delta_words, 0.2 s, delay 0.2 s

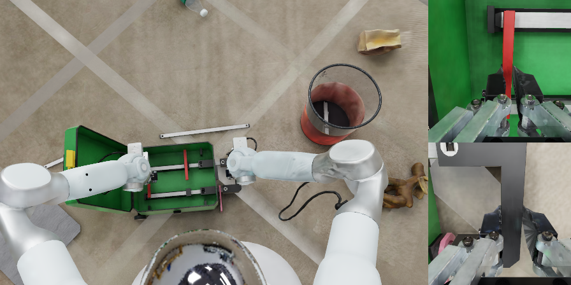R 85 1398 319, -1 99 10, 100 0 9, 19. L -237 1386 296, -1 100 9, 100 0 8, 9. Camera 1425, 0 95 30, 100 0 0

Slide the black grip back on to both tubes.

R left 4 up 1 near 1 ccw 1 open 17 L right 2 down 1 tipaway 0 open 11
